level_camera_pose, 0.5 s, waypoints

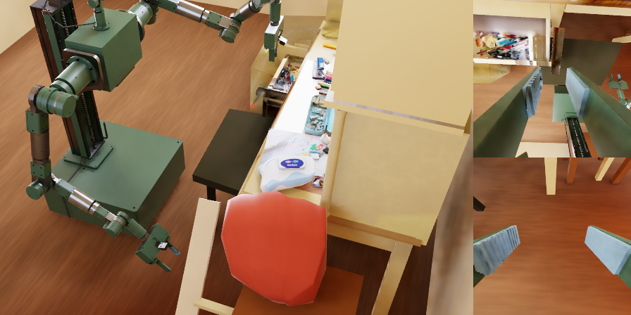R -272 1865 1340, 67 70 -25, -35 -1 -94, 86. L 153 1239 1931, 0 100 0, -30 0 -95, 31. Base. Camera 1308, 0 69 73, 100 0 0
R432966585567570475465499406086 L538810733500600500470500405031 B500500500

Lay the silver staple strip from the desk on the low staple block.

L538810733500600500470500404030 B522489500
